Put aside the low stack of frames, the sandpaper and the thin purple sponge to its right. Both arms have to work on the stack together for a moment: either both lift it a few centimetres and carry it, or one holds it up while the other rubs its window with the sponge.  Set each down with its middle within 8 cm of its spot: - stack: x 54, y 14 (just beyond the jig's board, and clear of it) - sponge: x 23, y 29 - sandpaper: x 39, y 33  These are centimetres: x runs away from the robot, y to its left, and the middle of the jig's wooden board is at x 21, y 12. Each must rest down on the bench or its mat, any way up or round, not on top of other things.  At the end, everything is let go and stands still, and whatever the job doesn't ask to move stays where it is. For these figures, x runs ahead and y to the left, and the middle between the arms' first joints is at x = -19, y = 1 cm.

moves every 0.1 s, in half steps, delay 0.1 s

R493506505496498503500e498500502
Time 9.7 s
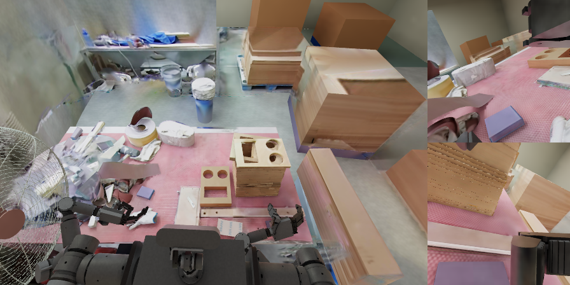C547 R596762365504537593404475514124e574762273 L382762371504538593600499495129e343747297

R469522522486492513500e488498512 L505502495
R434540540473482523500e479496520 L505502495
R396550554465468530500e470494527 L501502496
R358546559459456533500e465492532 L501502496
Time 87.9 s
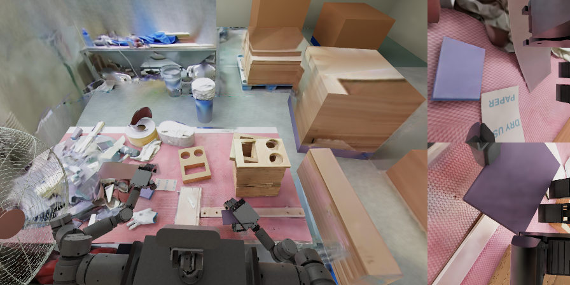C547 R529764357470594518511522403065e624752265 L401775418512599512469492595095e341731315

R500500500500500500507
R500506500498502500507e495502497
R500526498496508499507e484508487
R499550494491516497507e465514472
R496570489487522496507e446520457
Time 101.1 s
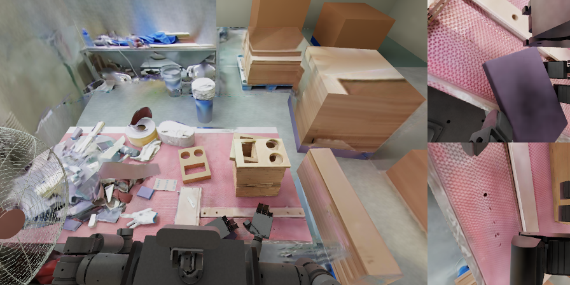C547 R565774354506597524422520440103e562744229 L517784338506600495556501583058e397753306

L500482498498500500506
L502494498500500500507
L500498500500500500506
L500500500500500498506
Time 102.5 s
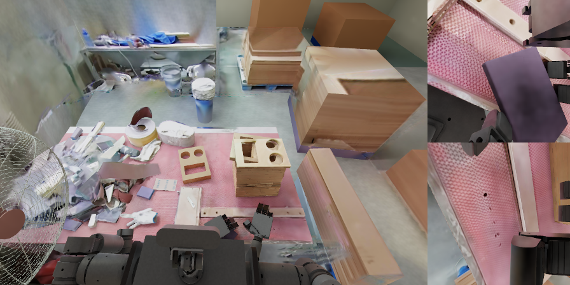C547 R565774354506597524422520440103e562744229 L517781339507600493555502583058e397753305

L484478537490488488507e488510480
L474476551487486484507e483512472
L461476566487482482507e480514467
L442478579489480482506e477514461
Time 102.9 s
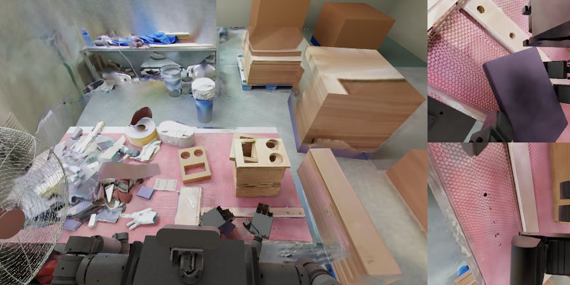C547 R565774354506597524422520440103e562744229 L513776348518597486548504588058e395755301

L424482588493478485506e473514458
L404490593494474489506e473512458
L388498592496474490506e470510456
L373506587499476496506e466510455
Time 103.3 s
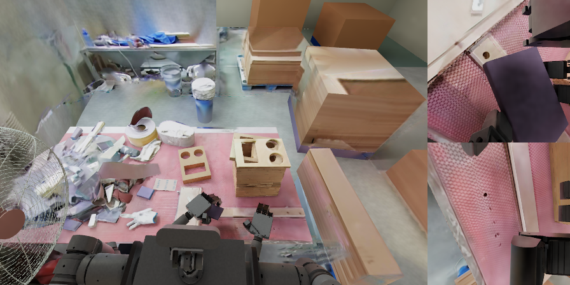C547 R565774354506597524422520440103e562744229 L496772367532593485532504595058e389758292

L359514579503476504506e464508457
L353516566503476506506e464506457
L351520552502480512505e462504458
L355520539502482514505e459502464
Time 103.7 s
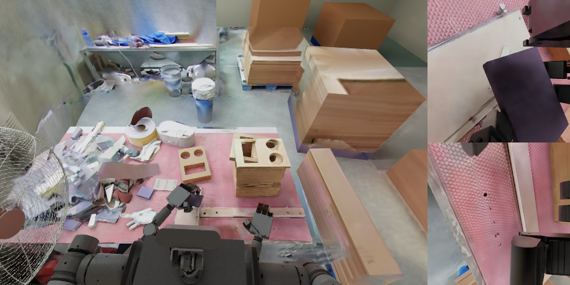C547 R565774354506597524422520440103e562744229 L463774384529596495513501599058e381759283

L349522530498482514506e468502455
L343526521497484519506e471502446
L353524509497486519506e474502446
L378520499497490517506e487502447
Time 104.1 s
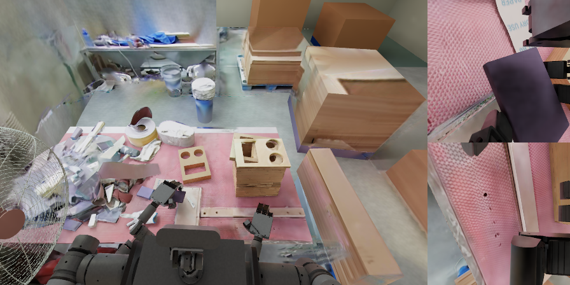C547 R565774354506597524422520440103e562744229 L438777389519598499504500600058e372758280

L414512496499492516506e510506454
L443504500500494514505e533512458
L467504499499498506505e548516461
L488502500500500502506e559520464
